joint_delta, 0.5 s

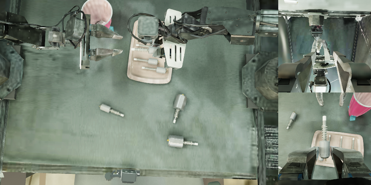R joints -8 -8 25 7 45 -12, 40 -66 176, -1 47 -88, 100 2 0, 21. L joints 12 -4 57 15 -45 -10, 54 37 181, 3 -99 -16, 100 3 -1, 34. Camera -225 -29 930, 19 0 -98, 4 -100 0

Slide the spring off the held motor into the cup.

R495500502498500504487 L484512492494483509501
